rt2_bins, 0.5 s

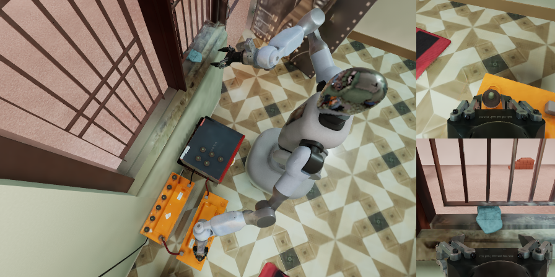R 616 -110 972, 89 0 -46, 0 -100 0, 95. L 221 894 425, -23 60 -77, 94 35 0, 35. Camera 323 569 1846, 13 -28 -95, -90 -44 0

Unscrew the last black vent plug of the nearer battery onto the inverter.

0 128 128 128 128 128 128 19 153 38 178 128 128 68 184
